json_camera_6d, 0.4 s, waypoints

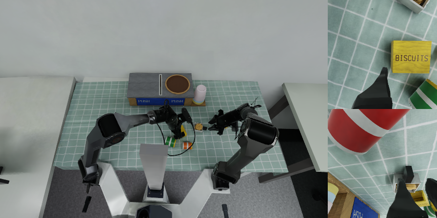R 263 95 958, -50 37 79, -19 84 -51, 32. L 72 114 934, 23 43 87, 37 79 -48, 78. Camera 914, 2 -52 -85
{"right": {"position": [0.263, 0.095, 0.958], "rotation": [0.847, 0.406, 0.344, -0.192, 0.836, -0.514], "gripper": 0.032}, "left": {"position": [0.072, 0.114, 0.934], "rotation": [0.901, -0.433, -0.028, 0.367, 0.795, -0.483], "gripper": 0.078}}

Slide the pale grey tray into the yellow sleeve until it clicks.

{"right": {"position": [0.239, 0.110, 0.989], "rotation": [0.840, 0.400, 0.367, -0.174, 0.839, -0.515], "gripper": 0.031}, "left": {"position": [0.081, 0.132, 0.970], "rotation": [0.903, -0.429, -0.026, 0.364, 0.797, -0.482], "gripper": 0.078}}
